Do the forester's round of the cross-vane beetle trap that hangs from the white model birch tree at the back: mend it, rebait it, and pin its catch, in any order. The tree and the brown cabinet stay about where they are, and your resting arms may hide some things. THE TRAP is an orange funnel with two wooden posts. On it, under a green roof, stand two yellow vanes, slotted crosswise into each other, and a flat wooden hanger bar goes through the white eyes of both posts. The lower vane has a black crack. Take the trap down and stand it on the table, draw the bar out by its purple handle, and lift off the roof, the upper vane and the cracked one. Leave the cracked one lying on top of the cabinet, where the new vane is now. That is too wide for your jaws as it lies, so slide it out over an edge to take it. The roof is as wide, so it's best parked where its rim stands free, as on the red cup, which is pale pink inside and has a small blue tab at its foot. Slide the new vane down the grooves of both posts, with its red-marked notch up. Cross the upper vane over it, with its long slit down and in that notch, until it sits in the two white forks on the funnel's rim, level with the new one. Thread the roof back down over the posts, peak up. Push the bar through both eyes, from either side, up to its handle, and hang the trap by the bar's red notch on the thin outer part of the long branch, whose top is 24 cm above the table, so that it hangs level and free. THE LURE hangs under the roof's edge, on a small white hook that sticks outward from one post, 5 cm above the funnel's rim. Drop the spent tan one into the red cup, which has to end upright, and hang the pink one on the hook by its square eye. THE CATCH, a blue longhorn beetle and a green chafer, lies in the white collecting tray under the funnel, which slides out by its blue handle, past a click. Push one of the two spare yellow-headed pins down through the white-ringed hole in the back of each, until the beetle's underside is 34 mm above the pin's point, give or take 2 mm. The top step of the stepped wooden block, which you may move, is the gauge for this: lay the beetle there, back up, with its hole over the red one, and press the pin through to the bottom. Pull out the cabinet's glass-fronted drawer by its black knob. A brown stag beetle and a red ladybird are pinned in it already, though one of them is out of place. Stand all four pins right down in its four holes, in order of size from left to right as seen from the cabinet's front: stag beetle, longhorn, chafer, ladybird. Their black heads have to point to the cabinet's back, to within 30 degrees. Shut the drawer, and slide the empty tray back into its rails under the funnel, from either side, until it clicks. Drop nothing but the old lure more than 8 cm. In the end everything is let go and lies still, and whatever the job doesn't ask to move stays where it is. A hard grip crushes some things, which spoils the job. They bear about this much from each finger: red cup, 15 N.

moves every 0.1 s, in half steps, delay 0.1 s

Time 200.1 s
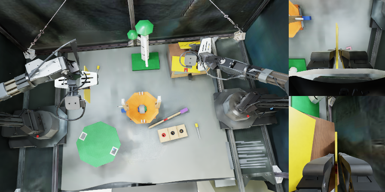C573 R549718380454556569500577437012 L435694318498600500600502507003

R504510500
R504510500
R504510500
R504510500
R504510500
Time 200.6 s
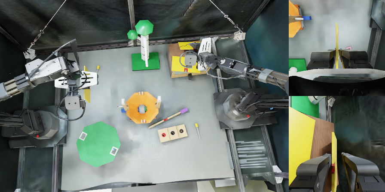C573 R549718380453556569500578437019 L435694318498600500600502507003

R504510500
R504510500
R504510500
R509504491
R515498483
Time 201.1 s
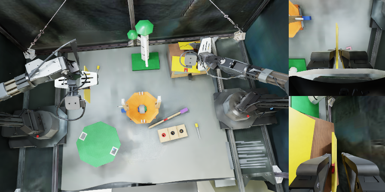C573 R550717380453556569501578437019 L435694318498600500600502507003

R520492472
R525494464496504496500
R518504448491506493500
R511516439489508489500
R499524424496516480500
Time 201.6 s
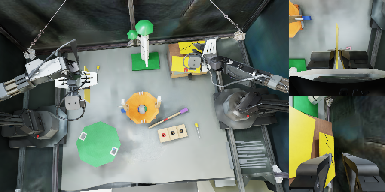C573 R553712374456555571501579439019 L435694318498600500600502507003

R493526416506524473500
R488524405523530470500
R486516403541534468500
R490510407560534475500
R496506408571532482500
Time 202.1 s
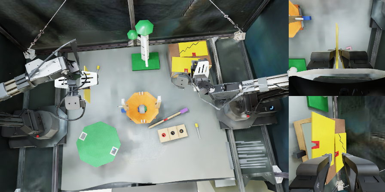C573 R551716354482551584500585448019 L435694318498600500600502507003

R501510438569530488500
R501514464565526490500
R503522494554520493500
R502528504542514494500
R501530510528506496500
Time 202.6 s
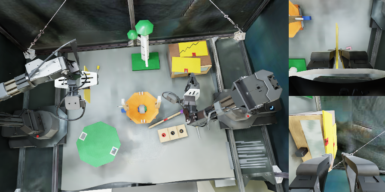C573 R551721344505509599497600491019 L435694318498600500600502507003

R503528514520502494500
R503528516512500495500
R504528518508498497500
R503516512506498497500
R503506508
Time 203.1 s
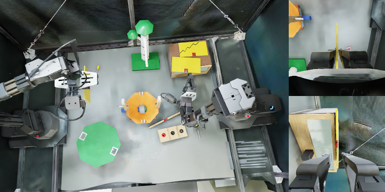C573 R551728347508503600498600497019 L435694318498600500600502507003

R502500504
R502498504
R502496504
R504496504
R502496504
R504496504
R504496504
R504496504
R504496504
R502496504
R504496502
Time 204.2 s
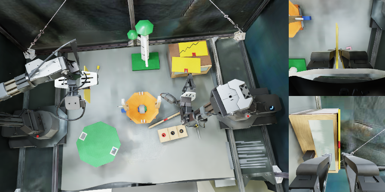C573 R550728347507502600498600498019 L435694318498600500600502507003

R504496502
R506496503
R506498503
R506498501
R506496501
R506496501
R506498501
R506498501
R506496501
R506498501
R506498501
R506498501
R509496507502498498505
R511492513504498496505
R509492515
R507492515
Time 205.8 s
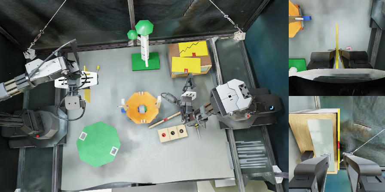C573 R551728348506501600499600499023 L435694318498600500600502507003

R507492515
R507492513502498500500
R507492515
R508494517
R505494516
